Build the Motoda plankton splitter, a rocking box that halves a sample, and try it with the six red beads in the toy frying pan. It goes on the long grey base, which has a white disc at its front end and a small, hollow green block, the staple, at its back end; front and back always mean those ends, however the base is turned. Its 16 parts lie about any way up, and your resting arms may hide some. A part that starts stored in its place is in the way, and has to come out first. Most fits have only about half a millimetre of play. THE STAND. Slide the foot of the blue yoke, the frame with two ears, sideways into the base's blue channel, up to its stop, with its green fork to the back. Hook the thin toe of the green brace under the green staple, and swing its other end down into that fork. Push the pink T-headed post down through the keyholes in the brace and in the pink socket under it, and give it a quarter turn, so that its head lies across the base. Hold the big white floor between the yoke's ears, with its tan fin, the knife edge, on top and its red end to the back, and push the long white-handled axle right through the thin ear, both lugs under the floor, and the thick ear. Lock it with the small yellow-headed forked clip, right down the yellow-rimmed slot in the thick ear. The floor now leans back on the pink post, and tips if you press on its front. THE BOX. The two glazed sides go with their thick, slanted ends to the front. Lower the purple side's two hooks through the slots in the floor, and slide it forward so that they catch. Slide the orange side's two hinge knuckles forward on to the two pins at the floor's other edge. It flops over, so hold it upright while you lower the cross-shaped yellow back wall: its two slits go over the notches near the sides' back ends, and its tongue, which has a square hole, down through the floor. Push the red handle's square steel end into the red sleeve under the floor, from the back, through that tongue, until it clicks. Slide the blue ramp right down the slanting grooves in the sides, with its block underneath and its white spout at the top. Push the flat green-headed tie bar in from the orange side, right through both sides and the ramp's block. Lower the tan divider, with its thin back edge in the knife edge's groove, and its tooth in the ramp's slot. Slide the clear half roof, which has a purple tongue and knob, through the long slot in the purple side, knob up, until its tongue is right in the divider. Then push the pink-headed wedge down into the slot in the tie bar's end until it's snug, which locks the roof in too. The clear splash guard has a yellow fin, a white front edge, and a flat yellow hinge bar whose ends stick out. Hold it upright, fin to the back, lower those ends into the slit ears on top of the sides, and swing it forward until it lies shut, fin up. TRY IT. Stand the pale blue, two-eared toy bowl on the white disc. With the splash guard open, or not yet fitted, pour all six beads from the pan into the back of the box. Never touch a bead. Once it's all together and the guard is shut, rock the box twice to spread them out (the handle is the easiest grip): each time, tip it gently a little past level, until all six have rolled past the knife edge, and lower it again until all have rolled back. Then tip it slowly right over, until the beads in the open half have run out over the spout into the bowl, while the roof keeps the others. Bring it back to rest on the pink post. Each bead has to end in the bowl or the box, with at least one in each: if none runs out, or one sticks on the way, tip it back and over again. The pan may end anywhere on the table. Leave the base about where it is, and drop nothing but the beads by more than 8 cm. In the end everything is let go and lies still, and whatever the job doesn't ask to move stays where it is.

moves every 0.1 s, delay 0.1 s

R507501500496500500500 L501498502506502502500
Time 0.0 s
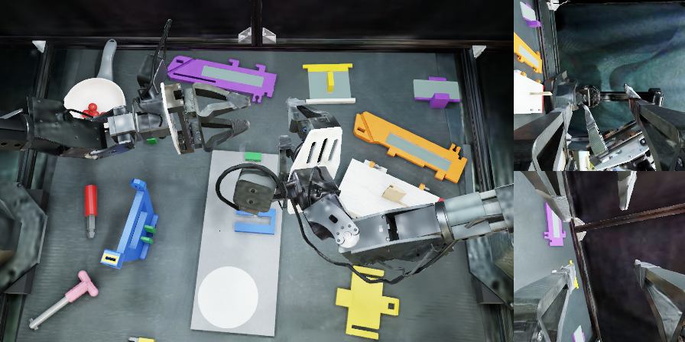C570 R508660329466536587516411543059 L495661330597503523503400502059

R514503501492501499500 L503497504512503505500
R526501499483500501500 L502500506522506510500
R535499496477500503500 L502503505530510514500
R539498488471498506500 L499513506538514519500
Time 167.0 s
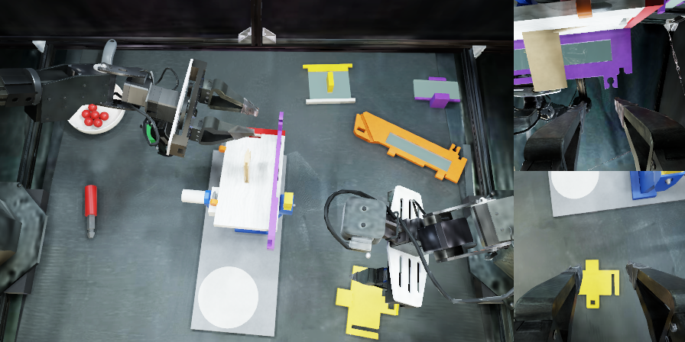C570 R533682278452588499516510598044 L496663326595526482517508598029

R511559475505499483500 L468470448538525498500
R507550483504499489500 L467473449543527497500
R504543489503499493500 L466478453544526497500
R503532495502499496500 L467480460545525495500
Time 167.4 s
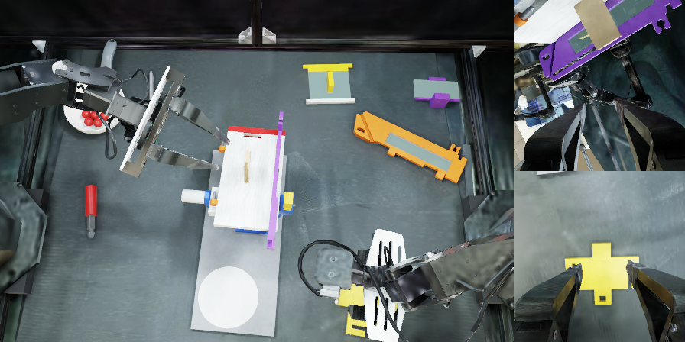C570 R535701270469595503517503598044 L485653308588535467545465583029

R503525499 L469480465546525493500
R504513500 L467488473546524493500
R505507501 L466494478546524493500
R505502501 L469496486545522492500
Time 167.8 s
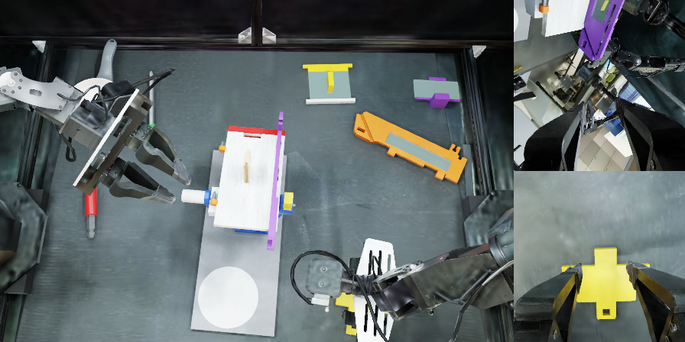C570 R534709269471596504517501599044 L472648294579548463560428535029

R506501501 L472498491543521492500
R506501502 L476499497540518492500
R506501502 L479500500538517492500
R504499500 L482500504537515492500
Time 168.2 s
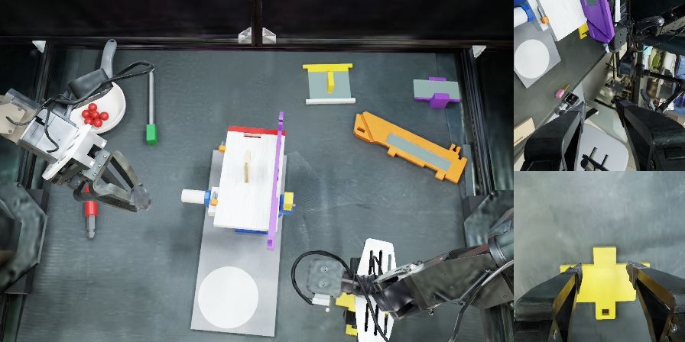C570 R535710270472596504517501599044 L462647289576557469554418480029

R502498500 L484499507535514492500
R500497499 L486499510535513492500
R501498499 L487498512535513491500
R500498499 L488498513536512491500
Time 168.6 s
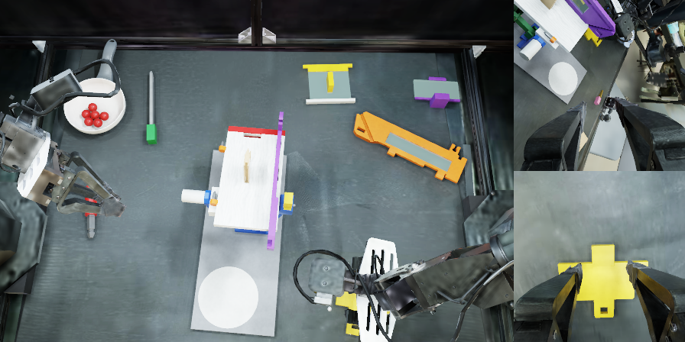C570 R535710270472596504517501599044 L454647290577561480538431438029

L489497515537512490500
L490495517539512490500
L491494519539512490500
L493493518535510490500
